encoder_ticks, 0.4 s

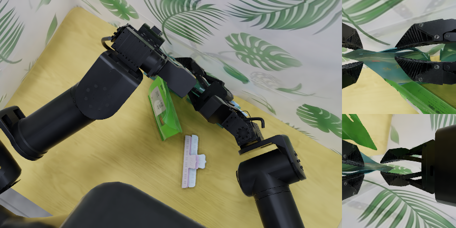R joints -17 -17 51 -78 4 -13 24, 395 158 208, 29 92 -26, 92 -20 35, 13. L joints 3 21 -21 -120 -94 17 -90, 406 244 211, 38 21 -90, -92 19 -34, 21. Camera 163 31 987, 15 9 -98, 52 -85 0
1852,1853,2632,1161,2097,1897,2319,13,2079,2292,1811,681,974,2246,1023,21

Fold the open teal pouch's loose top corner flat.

1880,1780,2635,1023,2074,1971,2311,16,2117,2320,1830,604,971,2253,1017,24
